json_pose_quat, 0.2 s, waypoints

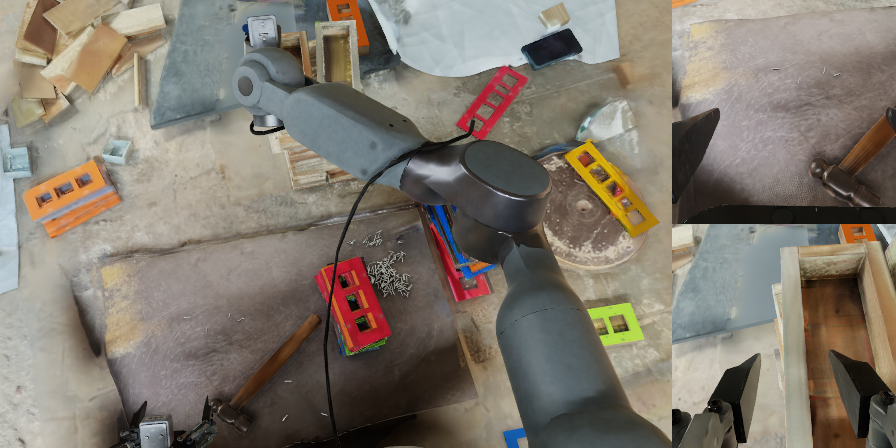R 815 -89 332, 67 -9 -73, -14 -99 -1, 46. L 301 204 188, 80 -14 -59, -17 -99 -1, 101. Camera 105 -19 1161, 41 -11 -91, -26 -96 0
{"right": {"position": [0.815, -0.089, 0.332], "rotation": [0.022, 0.929, -0.067, 0.364], "gripper": 0.046}, "left": {"position": [0.301, 0.204, 0.188], "rotation": [0.036, 0.888, -0.078, 0.452], "gripper": 0.101}}

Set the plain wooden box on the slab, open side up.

{"right": {"position": [0.824, -0.090, 0.321], "rotation": [0.027, 0.926, -0.076, 0.368]}}
